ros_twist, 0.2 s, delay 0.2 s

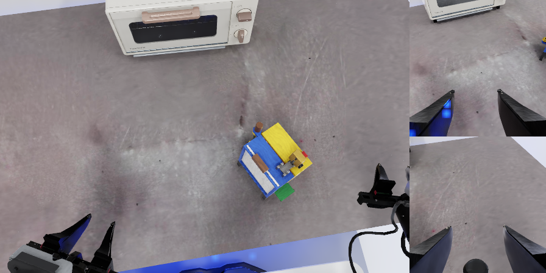R 242 -365 191, 85 -22 -49, -25 -97 -1, 52. L 220 194 191, 79 -38 -48, -43 -90 0, 44. Camera 153 10 764, 34 -4 -94, -14 -99 0

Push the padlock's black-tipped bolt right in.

finished: true
